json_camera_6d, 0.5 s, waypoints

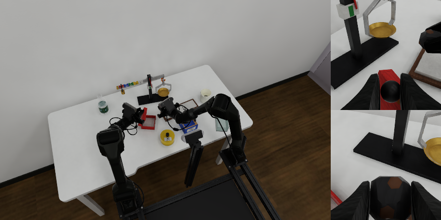R -20 -20 1329, -51 -31 80, 81 -50 32, 33. L -143 2 1273, 53 -47 71, 83 45 -33, 17. Camera 1181, 0 -58 -81
{"right": {"position": [-0.020, -0.020, 1.329], "rotation": [-0.303, -0.809, -0.503, 0.806, -0.500, 0.318], "gripper": 0.033}, "left": {"position": [-0.143, 0.002, 1.273], "rotation": [0.169, -0.760, -0.628, 0.829, 0.454, -0.326], "gripper": 0.017}}

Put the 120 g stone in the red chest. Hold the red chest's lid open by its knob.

{"right": {"position": [-0.045, 0.036, 1.300], "rotation": [-0.401, -0.745, -0.533, 0.619, -0.650, 0.441], "gripper": 0.022}, "left": {"position": [-0.143, 0.003, 1.273], "rotation": [0.169, -0.760, -0.628, 0.830, 0.453, -0.325], "gripper": 0.012}}
